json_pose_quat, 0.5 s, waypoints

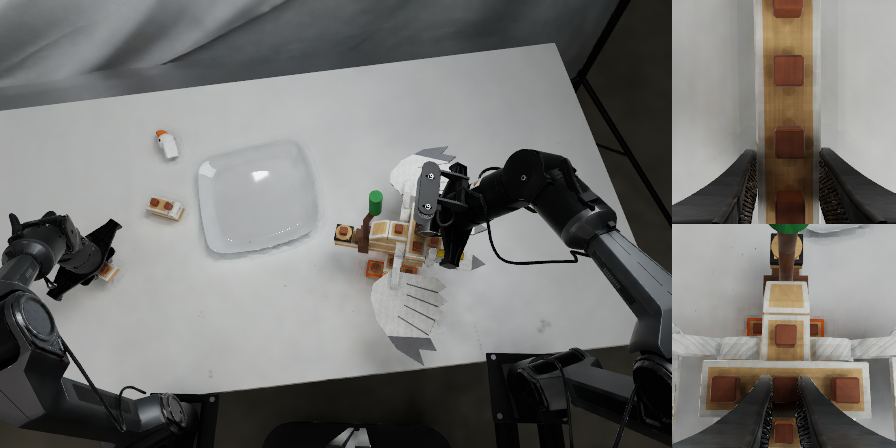R 248 -149 175, 14 48 -87, 96 -29 0, 13. L 302 457 44, 14 20 -97, 79 -61 -1, 31. Camera -20 -13 840, 40 1 -92, -11 -99 -6
{"right": {"position": [0.248, -0.149, 0.175], "rotation": [0.155, -0.777, -0.574, -0.207], "gripper": 0.013}, "left": {"position": [0.302, 0.457, 0.044], "rotation": [0.060, -0.890, -0.439, -0.110], "gripper": 0.031}}

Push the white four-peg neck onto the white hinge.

{"right": {"position": [0.249, -0.149, 0.176], "rotation": [0.151, -0.775, -0.572, -0.222], "gripper": 0.000}, "left": {"position": [0.380, 0.339, 0.102], "rotation": [0.067, -0.836, -0.533, -0.111], "gripper": 0.000}}
